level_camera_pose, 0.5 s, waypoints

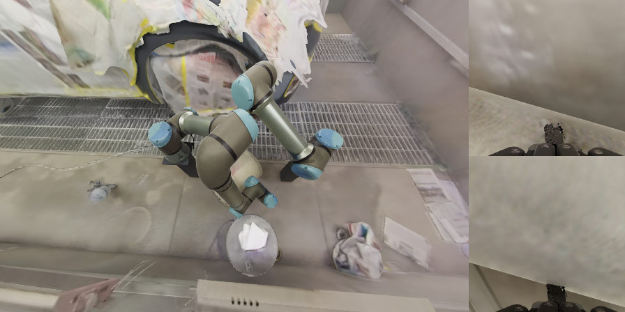R -77 1002 467, 9 84 -53, -59 -38 -71, 0. L 104 1001 213, -22 88 42, -63 20 -75, 0. Camera 1147, -2 90 43, 100 2 0
R481751367509584447441462429000 L526750303478588542437520425000

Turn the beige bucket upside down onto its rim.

R481744367510584447441462429000 L525744304477588542437519425000
